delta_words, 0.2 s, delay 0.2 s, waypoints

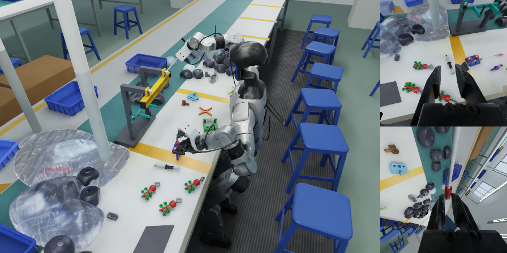R -42 567 1313, -44 65 61, -69 -68 23, 12. L -43 703 741, -70 59 40, 50 0 87, 24. Camera 893, 0 63 78, 100 0 0

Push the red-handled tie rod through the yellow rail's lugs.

R left 10 near 19 tipaway 0 close 12 L right 0 tipaway 0
